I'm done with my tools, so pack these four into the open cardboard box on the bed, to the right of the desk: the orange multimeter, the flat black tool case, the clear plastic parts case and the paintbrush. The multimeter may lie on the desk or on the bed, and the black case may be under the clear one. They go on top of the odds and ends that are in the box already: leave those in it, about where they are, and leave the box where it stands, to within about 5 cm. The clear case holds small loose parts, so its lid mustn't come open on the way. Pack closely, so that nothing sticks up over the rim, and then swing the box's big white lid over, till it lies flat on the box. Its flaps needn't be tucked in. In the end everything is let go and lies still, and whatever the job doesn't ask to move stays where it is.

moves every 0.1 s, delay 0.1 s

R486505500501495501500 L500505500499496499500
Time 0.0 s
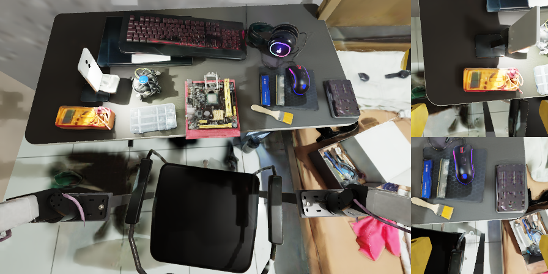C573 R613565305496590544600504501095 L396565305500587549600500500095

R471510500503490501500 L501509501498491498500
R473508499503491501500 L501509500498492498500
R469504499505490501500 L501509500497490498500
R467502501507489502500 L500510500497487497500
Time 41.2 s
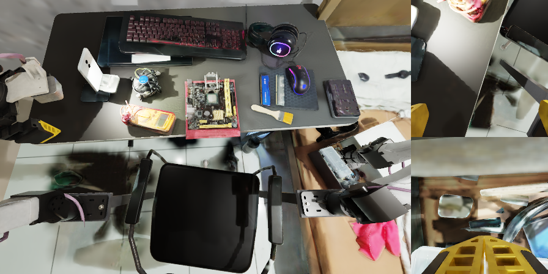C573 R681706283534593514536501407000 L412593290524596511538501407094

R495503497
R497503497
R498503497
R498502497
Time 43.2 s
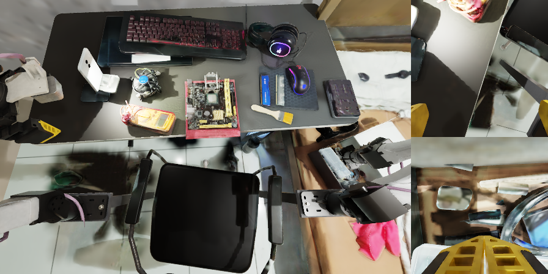C573 R678705281531594512536500407000 L412593290524596511538501407094

R513427492503499497514
R521416499505496493507
R527434510507495491515
R517435514507489491509
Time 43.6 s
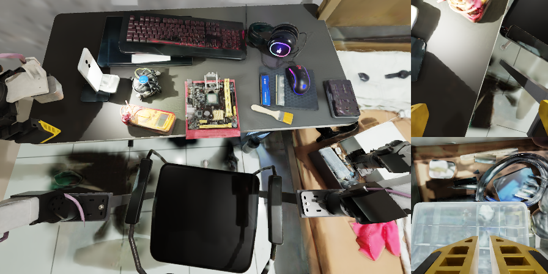C573 R674688273526596507534498406009 L412593290524596511538501407094

R504435514506485494508
R492423514506480495518
R496413520508477492518
R495413523508474492527
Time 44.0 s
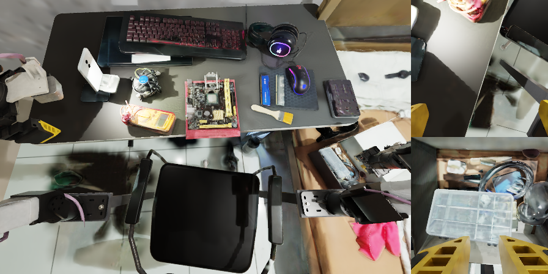C573 R671671272525596512544499410030 L412593290524596511538501407094

R488417520507473494518
R480421518505472496527
R475423516505472497518
R468425517504472498524
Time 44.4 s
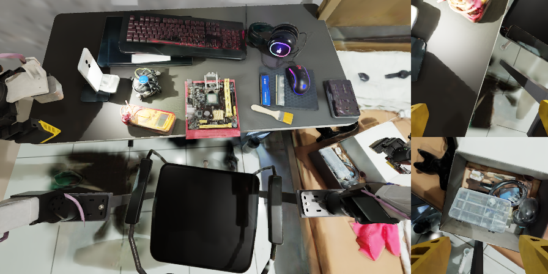C573 R668647275526594521563500422064 L412593290524596511538501407094

R466425520505471498514
R460428524506471497516
R453432525507471496509
R452446523507474497508
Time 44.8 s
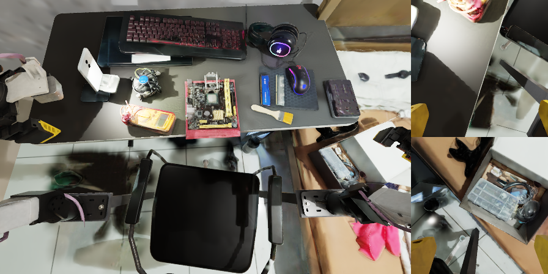C573 R658631278520594526579501438086 L412593290524596511538501407094

R455456522507478497500
R461462521508481497500
R475467519509487496500
R477466521510488496500
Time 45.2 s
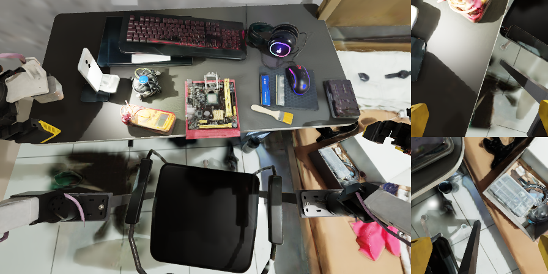C573 R642621281511595529591502459093 L412593290524596511538501407094

R474465524511488495500
R467463528512486495500
R477465525512490495500
R478465523512492495500
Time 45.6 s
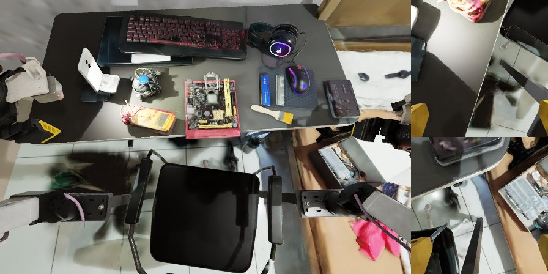C573 R630618284505595530596504474093 L412593290524596511538501407094

R475466524512492496500
R466465526513489496500
R476466524514493496500
R475467523514493497500
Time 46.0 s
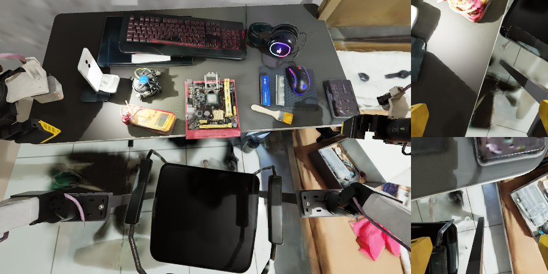C573 R619614287501595531599503488093 L412593290524596511538501407094

R472467523513493498500
R463466525514490498500
R472467524514493499500
R471469522514494500500
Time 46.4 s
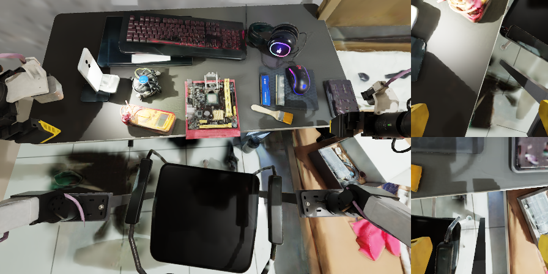C573 R608612289498595532600502500093 L412593290524596511538501407094

R468469522514493501500
R459469523514490501500
R467471522513493502500
R467472521513494503500
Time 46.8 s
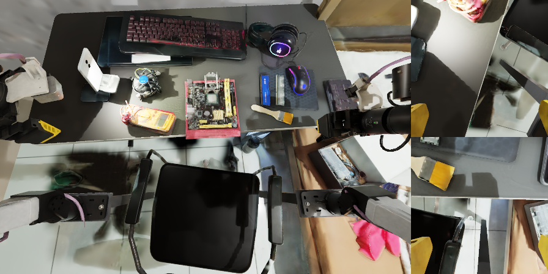C573 R598610291495595532599501512093 L412593290524596511538501407094

R463472521514493504500
R455471521514490504500
R463471522514492505500
R462471523515493506500
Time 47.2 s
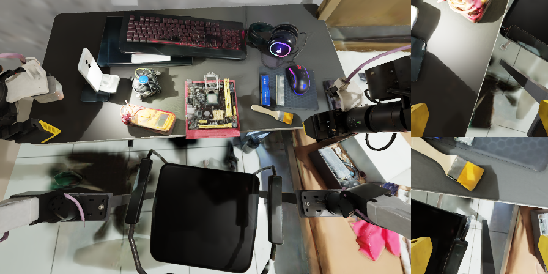C573 R587609291492595531597500524093 L412593290524596511538501407094

R458471523515492507500
R449471522515490507500
R457471522514492508500
R457471522514493509500
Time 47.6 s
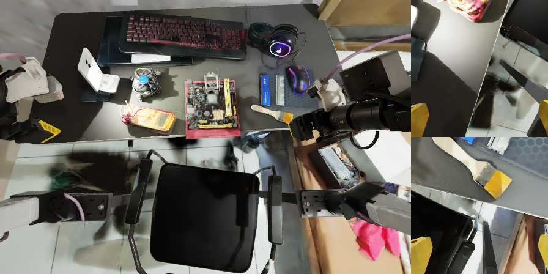C573 R579609292490595530594499533093 L412593290524596511538501407094

R454471521514492509500
R445471520514489510500
R453471520513491510500
R453470520513492511500
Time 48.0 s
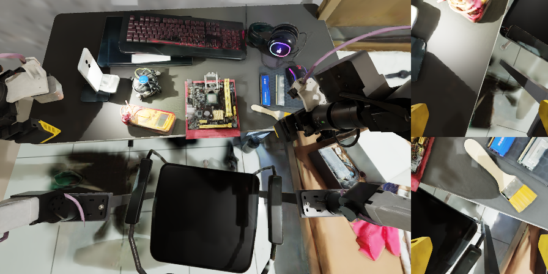C573 R566609293486594530590499545093 L412593290524596511538501407094

R450470519513491511500
R441470518512488512500
R450471517512491512500
R450470518511491512500
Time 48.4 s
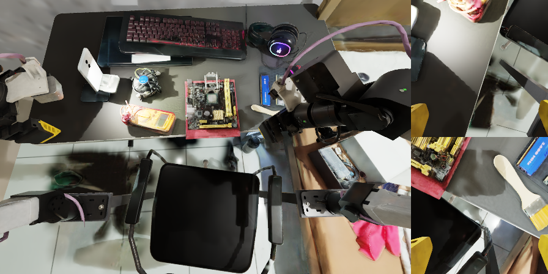C573 R555609294483594529584499554093 L412593290524596511538501407094

R446469516511489512500
R438468516511487513500
R448470514510489513500
R448470513510488513500
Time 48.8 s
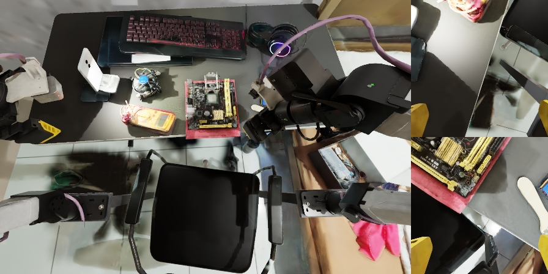C573 R544609295479594528579499561093 L412593290524596511538501407094

R445469512509487513500
R435468512509485513500
R445469511509487513500
R445469510508487513500
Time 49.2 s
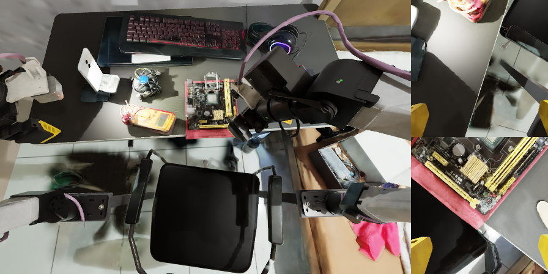C573 R533608297475593527572499569093 L412593290524596511538501407094

R445469509508486513500
R436468509508484513500
R447470506507486512500
R447471505507486512500
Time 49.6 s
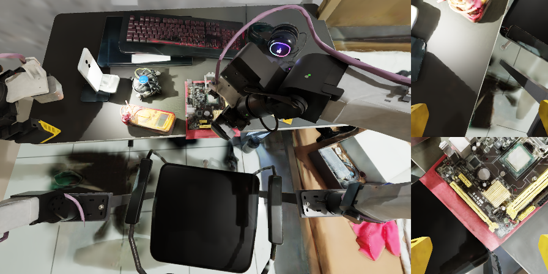C573 R520608298471592525564500577093 L412593290524596511538501407094

R446471505506485512500
R438470506506484512500
R448472504506486512500
R450475502505485511500
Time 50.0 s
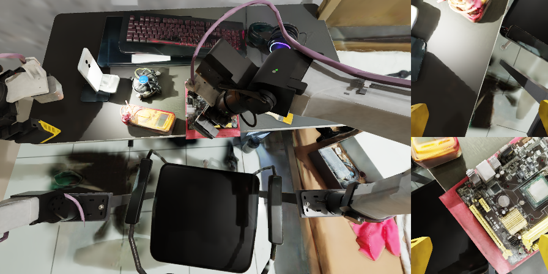C573 R508608300466592522555500584093 L412593290524596511538501407094

R449476501505485511500
R441476503505484512500
R449477501504485512500
R456478499504486511500
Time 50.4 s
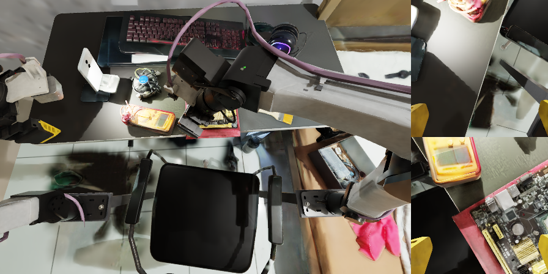C573 R496610300463591518545501589093 L412593290524596511538501407094

R461478499504488511500
R462477501504489511500
R464477500504489511500
R467476499504490511500
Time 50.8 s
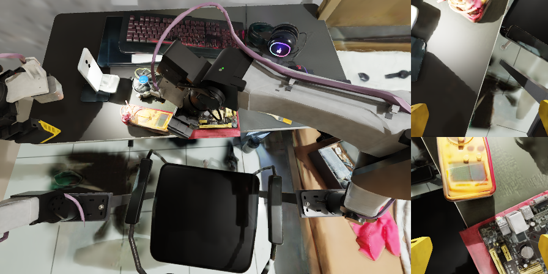C573 R490612301461591515538501592093 L412593290524596511538501407094

R471475499504492511500
R472474499504492511500
R472474500503493511500
R472474501503493512500
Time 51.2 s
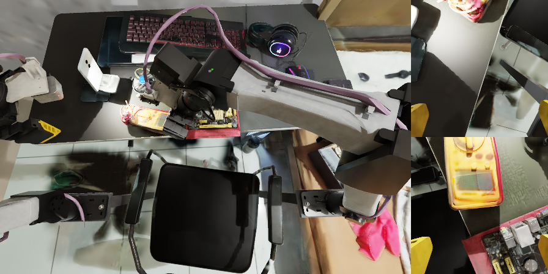C573 R485613301460591513533501594093 L412593290524596511538501407094

R473475500503493511500
R476474499503494511500
R477473500504494511500
R480472499504495511500
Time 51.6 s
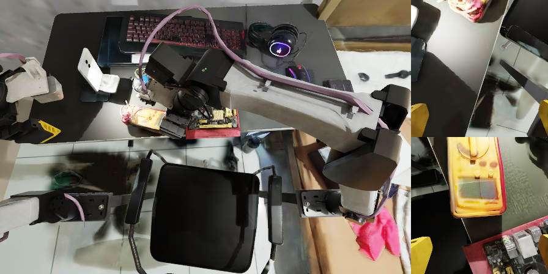C573 R483614301460591511531502595093 L412593290524596511538501407094

R480471500504495511500
R480471500504496511500
R480471500504496511500
R483475500503497510500
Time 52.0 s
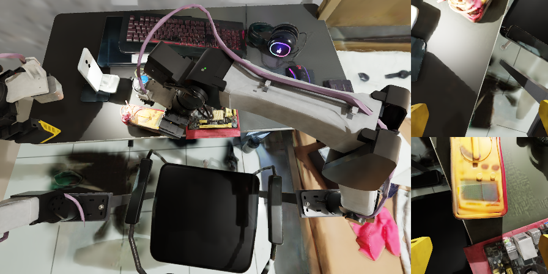C573 R482613301458590511529502596093 L412593290524596511538501407094

R487481500502497508500
R493486502502499506500
R496488502502500504500
R499491502
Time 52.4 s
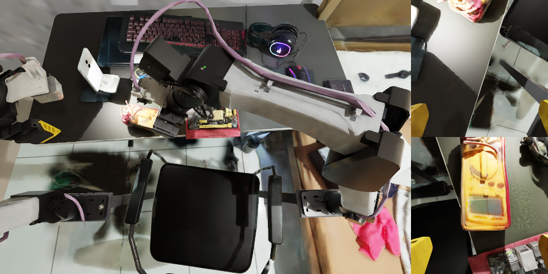C573 R478610300452587511526502596093 L412593290524596511538501407094

R501492501
R502493501
R502494500
R502494500
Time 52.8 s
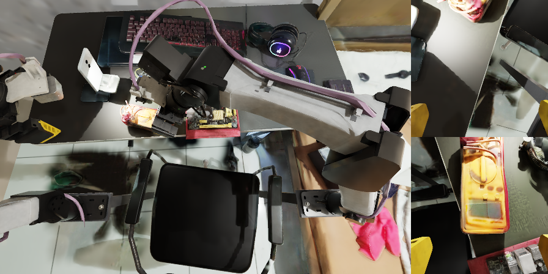C573 R477609301451586512526502597093 L412593290524596511538501407094

R502496500
R502500500
R502504500
R502505500
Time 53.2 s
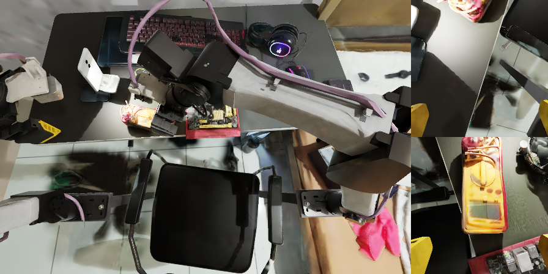C573 R477606301450586512526501597093 L412593290524596511538501407094

R502505500
R502505500
R502504500
R501503501
hold
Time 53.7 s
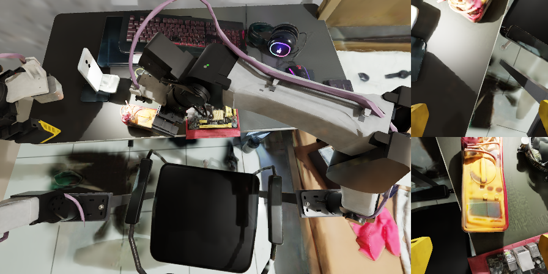C573 R478607301451586512526502597093 L412593290524596511538501407094

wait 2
R493511503
R487522504
R481533506
R476544508
R480540505
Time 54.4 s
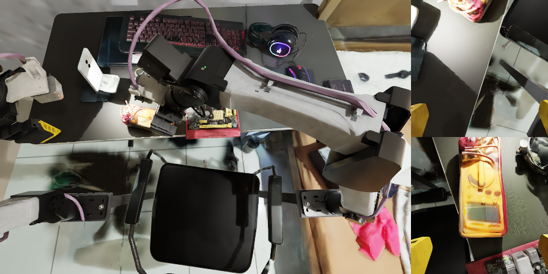C573 R476609302450585513526501596093 L412593290524596511538501407094

R481536504
R482528503
R482521504
R484524503
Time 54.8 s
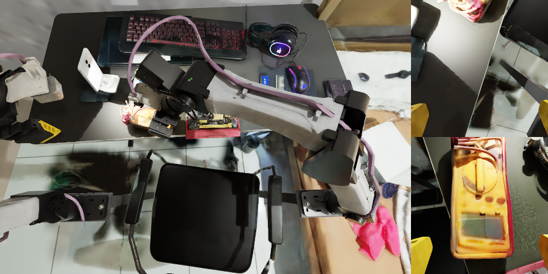C573 R471619303451586513526501596093 L412593290524596511538501407094

R487526502
R489525502
R490524501
R491523500
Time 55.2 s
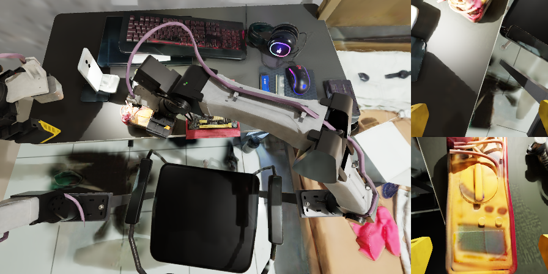C573 R469622304450586513526501596093 L412593290524596511538501407094

R491522500
R492520500
R493521499
R494523499
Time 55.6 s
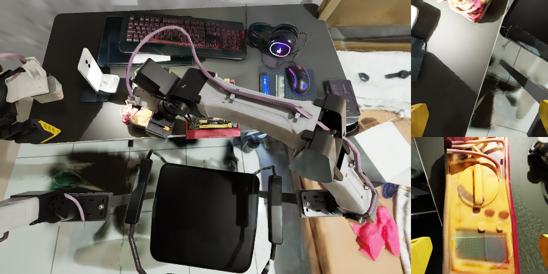C573 R468624304450586513526501596093 L412593290524596511538501407094

R495524499
R496523499
R497524498498499498500
R498525497498499497500
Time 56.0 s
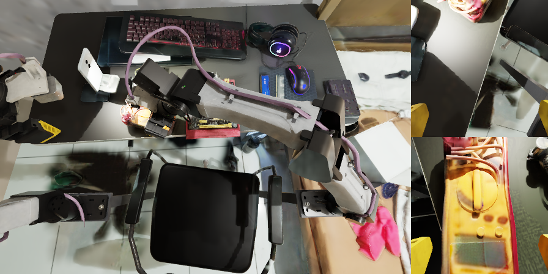C573 R467624305449585514526500596093 L412593290524596511538501407094

R499525497498499497500
R499524497498499497500
R499523497498499497500
R499521497498499497500
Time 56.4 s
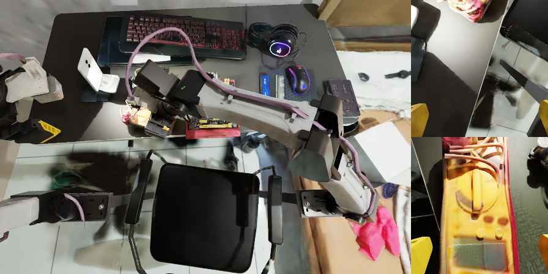C573 R467626305449585514526500596093 L412593290524596511538501407094

R499513497
R498502498
R498493499
R498491500
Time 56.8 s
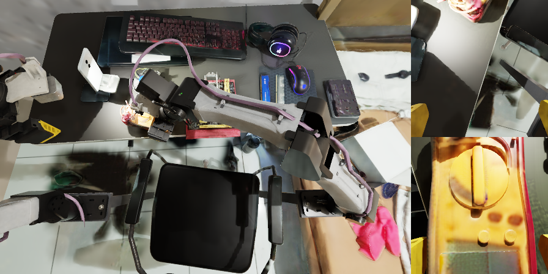C573 R467633304452587512526501597093 L412593290524596511538501407094

R498491501
R498491501
R499492501
R500495500
R501496500
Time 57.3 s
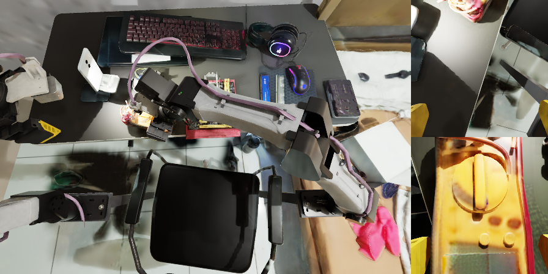C573 R467631304451586512526501597093 L412593290524596511538501407094

R501496500
R501497500
R501497500500501500460
R501497500500501500460
R501497501500501500460
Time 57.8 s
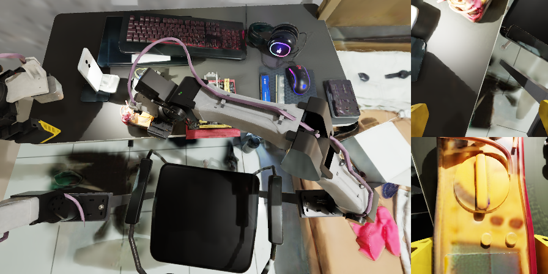C573 R467631304451586511526502597076 L412593290524596511538501407094

R501497502501501500460
R501497502501501500460
R501497501500501500460
R504482500
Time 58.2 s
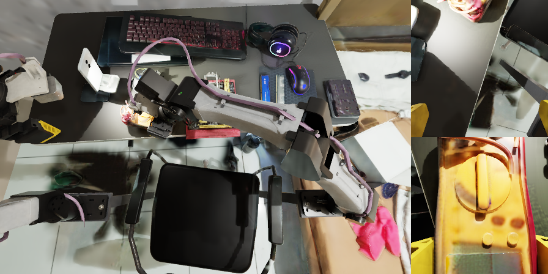C573 R467631304451586511525502597075 L412593290524596511538501407094

R507466499
R515446495
R519427492
R524414491503500505490
R515429495504500507490
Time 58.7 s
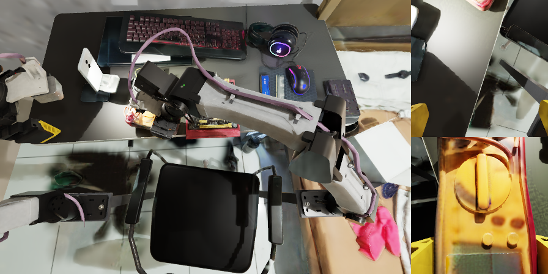C573 R473622301456589509526503597075 L412593290524596511538501407094

R520438494503501506490
R526464496502502503490
R537482496500503500490
R542486499501504500490
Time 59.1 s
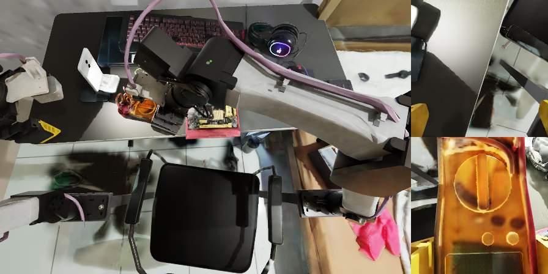C573 R478603298451587512526501597075 L412593290524596511538501407094

R527483505503504503490
R523481508505504506490
R523483508505504507490
R532488506505504506490
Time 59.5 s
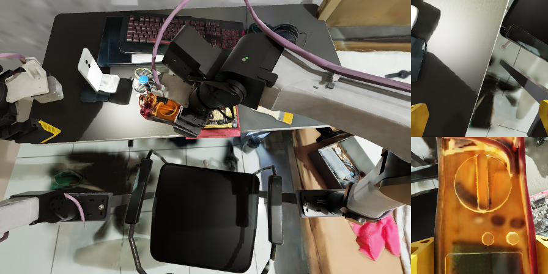C573 R494602296457590512530501595075 L412593290524596511538501407094

R522487508505503506490
R521486510506503507490
R521486510506503508490
R530490507505503506490
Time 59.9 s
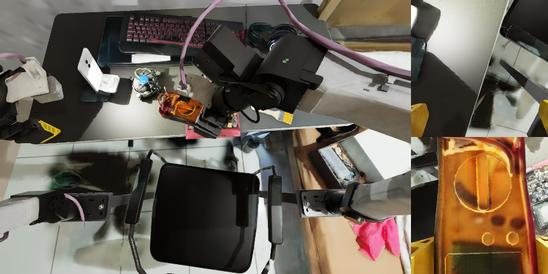C573 R506601295459590515535501594075 L412593290524596511538501407094

R522490508505502506490
R521489509506502506490
R523491508506502506490
R531493506506503505490
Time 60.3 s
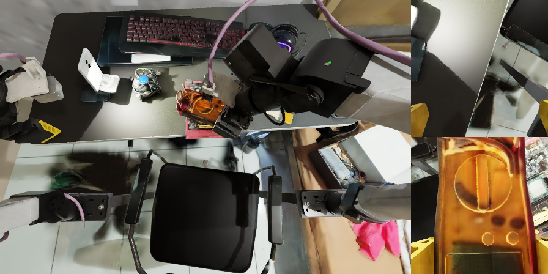C573 R518600295459589518540500592075 L412593290524596511538501407094

R523492507505502504490
R522491508506502505490
R524493508506501504490
R534498505505502503490
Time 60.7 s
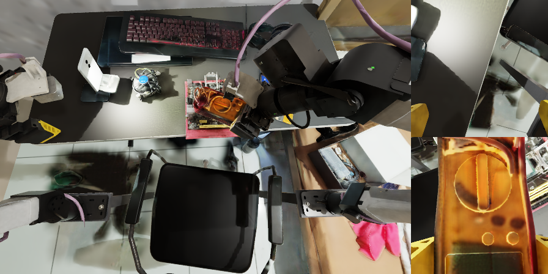C573 R529599295459589522544498590075 L412593290524596511538501407094

R525496506504501503490
R525495505504501503490
R526497504504500503490
R534500502503501502490
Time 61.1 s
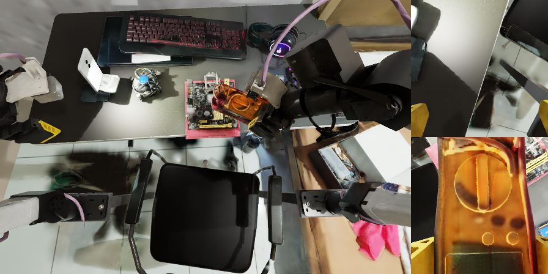C573 R541598295461588526548496587075 L412593290524596511538501407094

R526499503503500502490
R525498503503500502490
R526500502502499502490
R533502500501500502490
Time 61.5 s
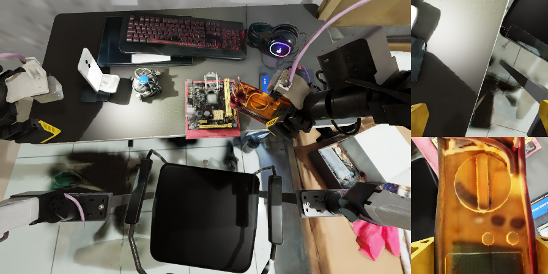C573 R553598295463588529552494585074 L412593290524596511538501407094

R526501501
R525500500502499502490
R526501500502498502490
R533502499501499502490
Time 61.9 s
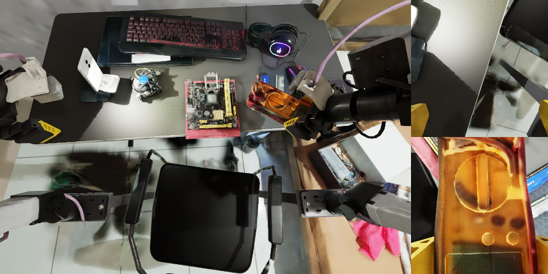C573 R565598295465588532557493582074 L412593290524596511538501407094

R525501500
R524502499501497502490
R525503499501497502490
R533504498501498502490
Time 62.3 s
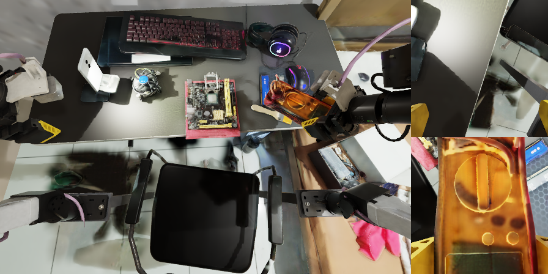C573 R577598294467588535561492579074 L412593290524596511538501407094

R524502499501497502490
R522502498502496502490
R523503497501496502490
R531503496501498503490
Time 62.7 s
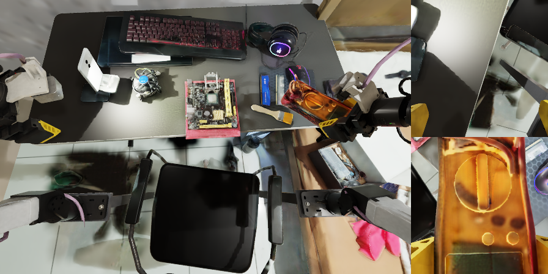C573 R589599293470588537565490576074 L412593290524596511538501407094

R523502498501497503490
R522503496501496503490
R522503495501496503490
R530503494502498504490
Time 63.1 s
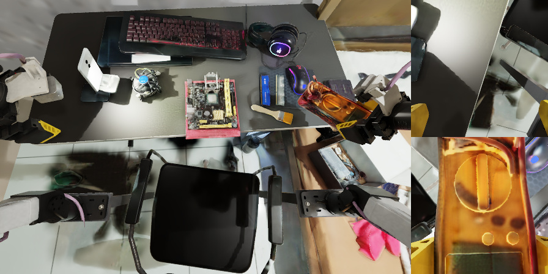C573 R599599292474588539568489572074 L412593290524596511538501407094

R521503497502497503490
R520503496502496504490
R521504496502496504490
R531504495502499505490
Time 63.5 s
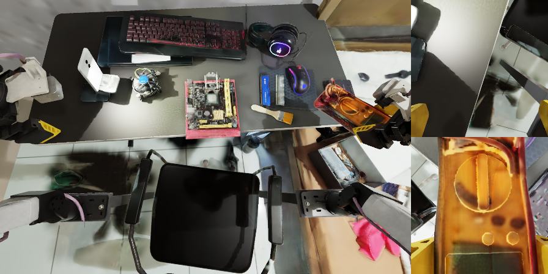C573 R612600289478589541572487568074 L412593290524596511538501407094

R522502498502498504490
R521500498503497504490
R523498498504498504490
R533497497505501504490
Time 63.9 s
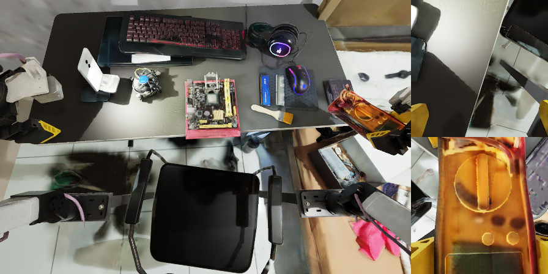C573 R622602285480589540576488564074 L412593290524596511538501407094

R525497500505499504490
R523497500505498504490
R526497500506499504490
R533497497506502504490
